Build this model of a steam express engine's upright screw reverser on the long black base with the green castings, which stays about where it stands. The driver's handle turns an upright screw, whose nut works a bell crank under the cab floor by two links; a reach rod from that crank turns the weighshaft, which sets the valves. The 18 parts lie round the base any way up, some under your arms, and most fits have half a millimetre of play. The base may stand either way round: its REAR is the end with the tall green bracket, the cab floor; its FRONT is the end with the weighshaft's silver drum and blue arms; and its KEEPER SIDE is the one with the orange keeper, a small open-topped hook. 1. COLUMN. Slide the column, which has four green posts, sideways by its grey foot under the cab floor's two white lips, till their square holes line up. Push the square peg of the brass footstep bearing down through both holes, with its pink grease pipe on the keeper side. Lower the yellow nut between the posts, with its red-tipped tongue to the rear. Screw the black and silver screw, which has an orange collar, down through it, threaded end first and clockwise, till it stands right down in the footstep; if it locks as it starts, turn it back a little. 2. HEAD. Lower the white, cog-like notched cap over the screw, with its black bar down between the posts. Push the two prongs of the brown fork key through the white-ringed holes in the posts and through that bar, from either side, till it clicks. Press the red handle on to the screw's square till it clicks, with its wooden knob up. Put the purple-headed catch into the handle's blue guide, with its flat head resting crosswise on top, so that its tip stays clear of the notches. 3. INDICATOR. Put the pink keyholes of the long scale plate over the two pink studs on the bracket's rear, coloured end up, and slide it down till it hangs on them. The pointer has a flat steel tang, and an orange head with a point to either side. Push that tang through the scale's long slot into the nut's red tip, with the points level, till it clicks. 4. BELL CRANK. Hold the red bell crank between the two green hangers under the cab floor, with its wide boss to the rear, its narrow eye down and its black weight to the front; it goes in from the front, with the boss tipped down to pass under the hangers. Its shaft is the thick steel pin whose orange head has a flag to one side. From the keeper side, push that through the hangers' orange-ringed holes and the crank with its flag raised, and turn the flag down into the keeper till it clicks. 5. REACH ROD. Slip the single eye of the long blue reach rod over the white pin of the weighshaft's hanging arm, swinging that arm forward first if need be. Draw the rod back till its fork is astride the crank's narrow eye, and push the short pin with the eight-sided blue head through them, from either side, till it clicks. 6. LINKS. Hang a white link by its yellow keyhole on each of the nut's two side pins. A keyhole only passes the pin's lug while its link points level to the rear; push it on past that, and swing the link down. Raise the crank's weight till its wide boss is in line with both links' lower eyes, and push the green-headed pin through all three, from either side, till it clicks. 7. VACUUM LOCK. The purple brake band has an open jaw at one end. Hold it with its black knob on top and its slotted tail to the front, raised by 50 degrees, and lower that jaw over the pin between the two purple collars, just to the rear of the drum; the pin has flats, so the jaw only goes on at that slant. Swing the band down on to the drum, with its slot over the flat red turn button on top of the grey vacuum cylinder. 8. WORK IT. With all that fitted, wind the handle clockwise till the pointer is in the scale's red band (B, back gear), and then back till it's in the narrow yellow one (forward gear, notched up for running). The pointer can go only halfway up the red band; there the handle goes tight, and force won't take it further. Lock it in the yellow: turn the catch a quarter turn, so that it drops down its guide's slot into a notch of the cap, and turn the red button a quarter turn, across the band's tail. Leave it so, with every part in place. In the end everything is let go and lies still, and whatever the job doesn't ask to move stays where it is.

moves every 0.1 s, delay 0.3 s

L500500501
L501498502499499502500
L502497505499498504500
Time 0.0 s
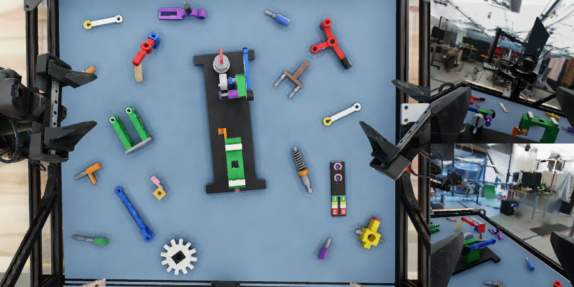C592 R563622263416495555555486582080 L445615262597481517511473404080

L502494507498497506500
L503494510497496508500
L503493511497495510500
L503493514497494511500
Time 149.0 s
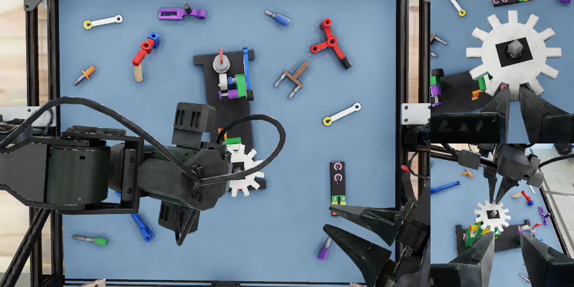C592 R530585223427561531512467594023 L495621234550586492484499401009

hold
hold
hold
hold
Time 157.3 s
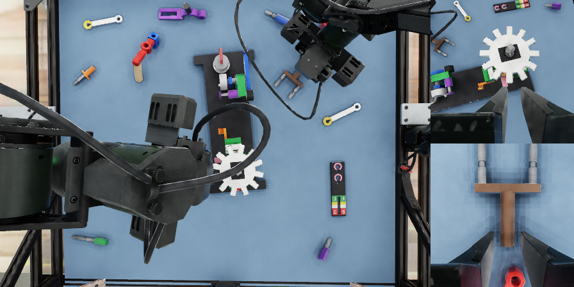C592 R548673292487598485423500563023 L490607235550586491484499401013

R499503500
R500503500
R500503499
R499502499
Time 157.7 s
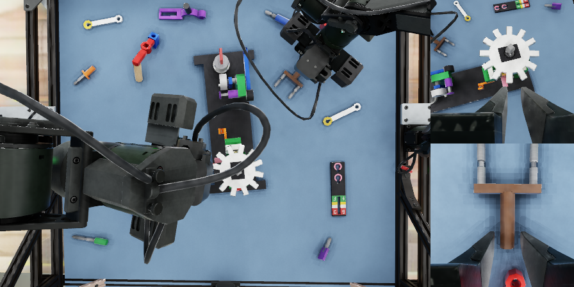C592 R548674292487598485423500563023 L490607235550586491484499401013

R500502499
hold
hold
hold
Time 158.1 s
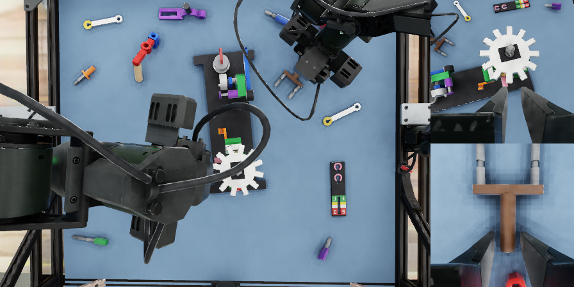C592 R548675292487598485423500563023 L490607235550586491484499401013

hold
R499500500499500500476
R499500500499500500476
R500500500500500500487
R500500500500500500488
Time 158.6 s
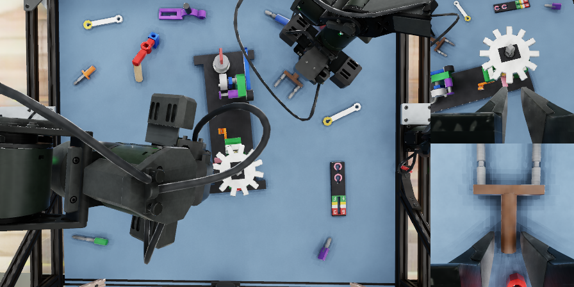C592 R548675291487598485423500563018 L490607235550586491484499401013

R500500500500500500488
hold
R500489500
R501478500
R501471500
R501472499
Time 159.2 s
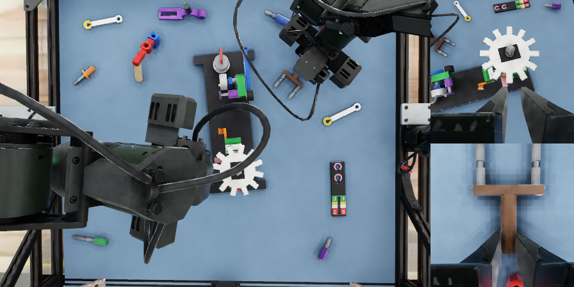C592 R548675292487598485423500563012 L490607235550586491484499401013

R500483499
R500494500
hold
hold
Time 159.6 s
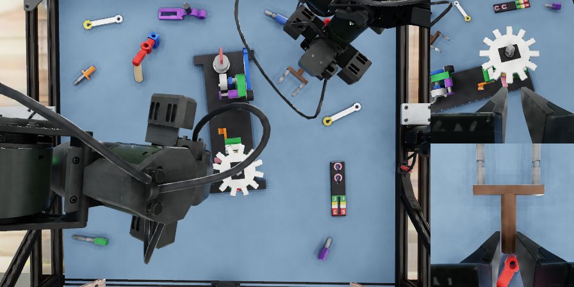C592 R548665292488598484423500563012 L490607235550586491484499401013

R497497496501501500490
R490488488501505499490
R484479479502509498490
R482474473502512497490
R485475473502511498490
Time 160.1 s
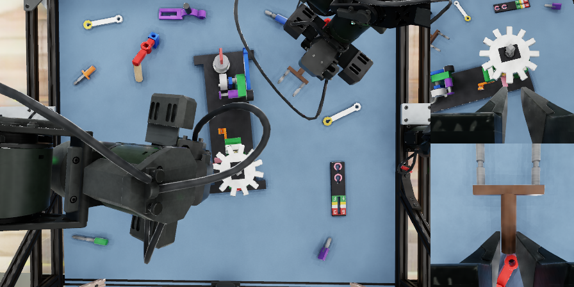C592 R547663291487598485423500564012 L490607235550586491484499401013

R490482481501508499490
R496492492500503500490
R499498499
hold
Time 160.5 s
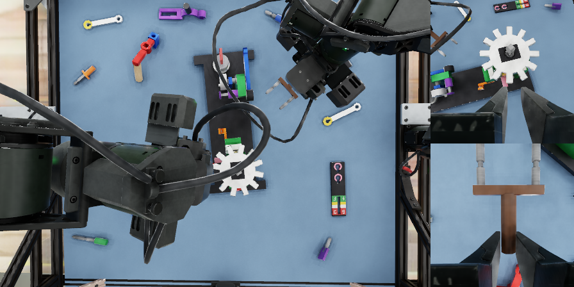C592 R541655281489599490433500574012 L490607235550586491484499401013

hold
hold
hold
hold
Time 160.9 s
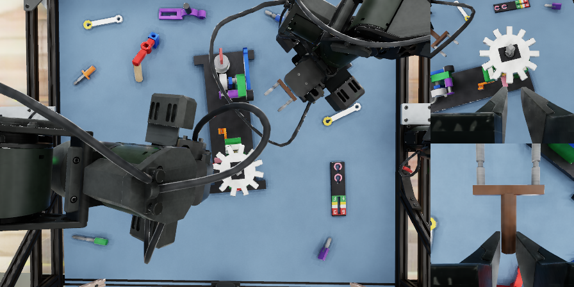C592 R540653280489599490435500576012 L490607235550586491484499401013

R500500499
R497497496500502500490
R494494491501505500490
R491489485501507500490
R490487480501508500490
R489484476500510501490
R489483473500511502490
R489482470500512502490
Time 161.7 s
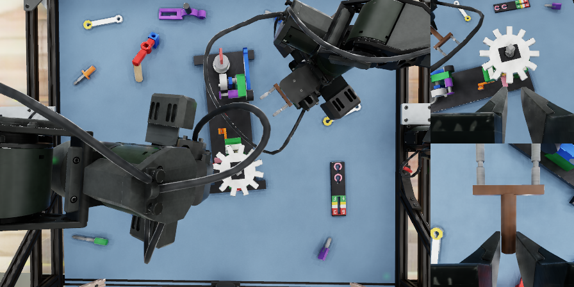C592 R538651276489599492439499579012 L490607235550586491484499401013

R489480467500513503490
R491479466500514503490
R494479465499514503490
R496480466499513503490
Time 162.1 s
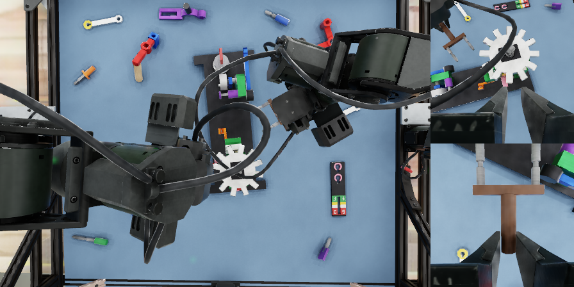C592 R534643264486599495453498588012 L490607235550586491484499401013

R498480467498513503490
R500482469498512503490
R501483471498511504490
R501485475497509503490
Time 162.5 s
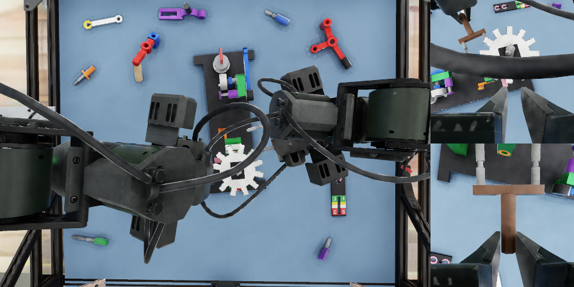C592 R532635250481598497470497595012 L490607235550586491484499401013

R502488480497507502490
R502491485498506502490
R501494491499503501490
R501498497
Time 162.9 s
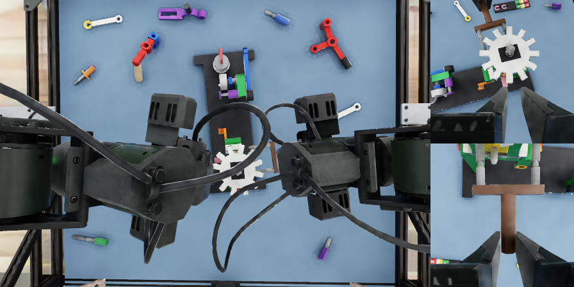C592 R532629240477597498483498599012 L490607235550586491484499401013

R500499500
hold
hold
hold
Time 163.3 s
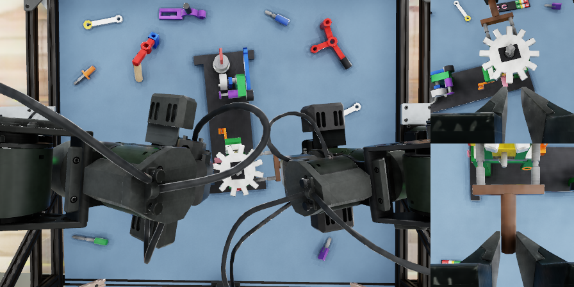C592 R533626236476597497488500599012 L490607235550586491484499401013

hold
R496500499
R493501498
R494501498
R494500499
R493499500
R492499499
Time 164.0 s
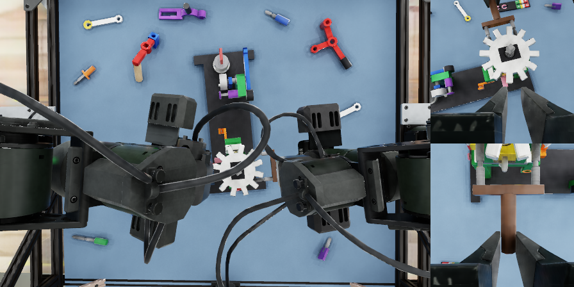C592 R531627235476597497488500599012 L490607235550586491484499401013

R492500499
R491501500500501501490
R492499500
R495500500
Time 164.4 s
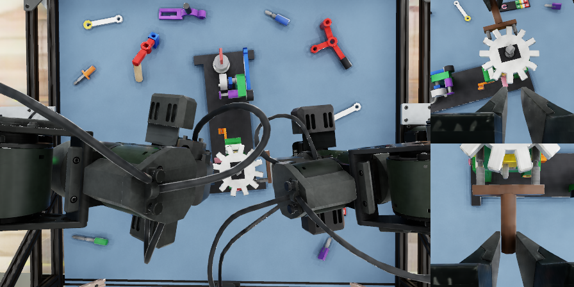C592 R528626235476597497488500599013 L490607235550586491484499401013

R495499500
R495499499
R495500500
R496500499
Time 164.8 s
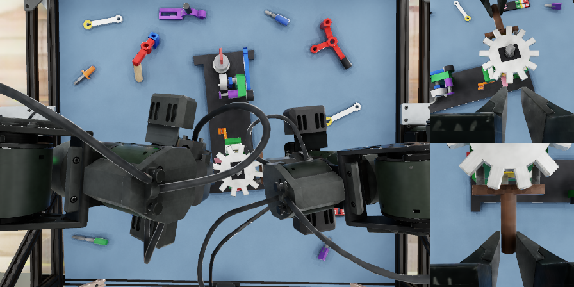C592 R526627235475597497488500599013 L490607235550586491484499401013

R496500500
R495500500
R496500500
R496499500
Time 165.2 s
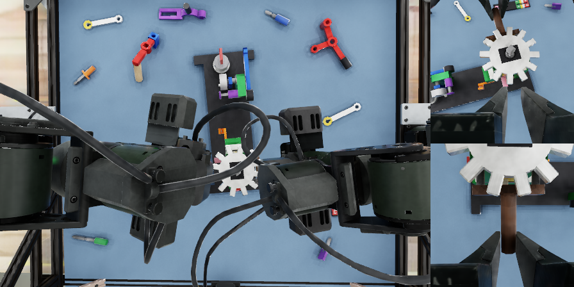C592 R524627234475597497488500599013 L490607235550586491484499401013

R497500500
R497500500
R497500499
R497500500
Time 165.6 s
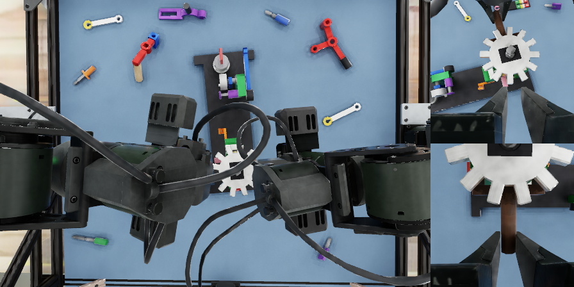C592 R523627234475597497488500599013 L490607235550586491484499401013

R497499500
R497500500
R497499500
R498500500
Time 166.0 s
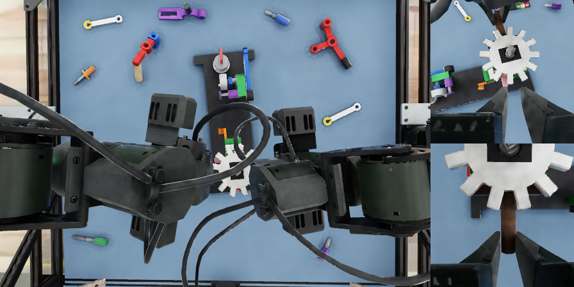C592 R522627234475597497488500599013 L490607235550586491484499401013

R497500500
R497500500
R497499500
hold
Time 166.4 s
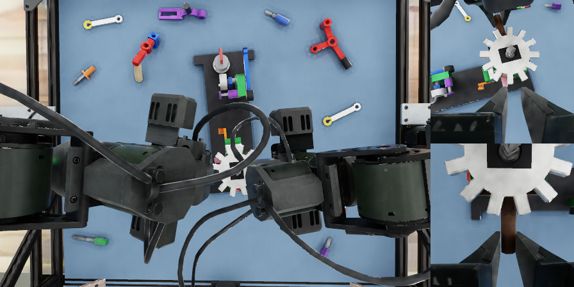C592 R521627234475597497489500599013 L490607235550586491484499401013

hold
hold
hold
hold
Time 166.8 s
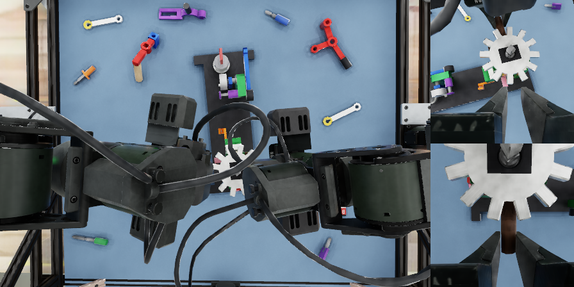C592 R520627234476597497489500599013 L490607235550586491484499401013

R500500500500500500516
R500501500500500500516
R500500500500500500514
hold
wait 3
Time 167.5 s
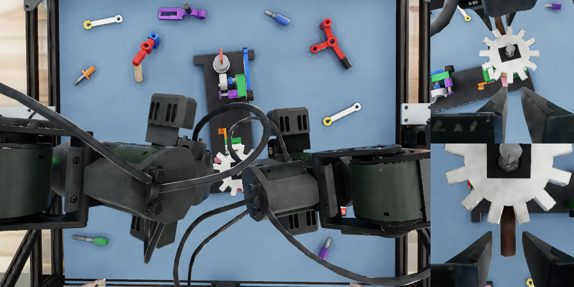C592 R520627234475597497489500599027 L490607235550586491484499401013

R502494500
R503489500
R504485500
R504484500
R505480501
